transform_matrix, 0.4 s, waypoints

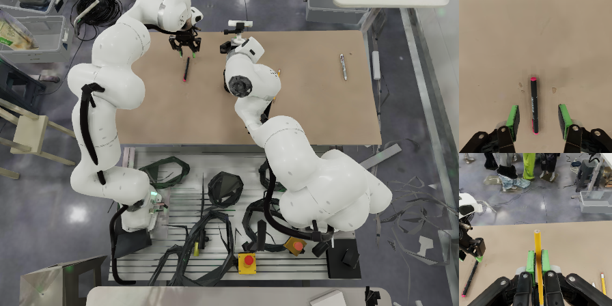R 529 -26 273, 87 1 -49, 1 -100 1, 6. L 632 200 57, -14 2 -99, -11 -99 0, 50. Camera -205 -1 1150, 31 1 -95, 0 -100 -1
right matrix: 0.488 0.010 0.873 0.529 0.011 -1.000 0.006 -0.026 0.873 0.007 -0.488 0.273; gripper: 0.006
left matrix: 0.985 -0.107 -0.139 0.632 -0.105 -0.994 0.016 0.200 -0.140 -0.001 -0.990 0.057; gripper: 0.050

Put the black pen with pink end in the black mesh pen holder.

right matrix: 0.473 0.001 0.881 0.537 -0.002 -1.000 0.003 -0.009 0.881 -0.003 -0.473 0.273; gripper: 0.000
left matrix: 0.979 -0.107 -0.175 0.642 -0.104 -0.994 0.023 0.207 -0.177 -0.005 -0.984 0.048
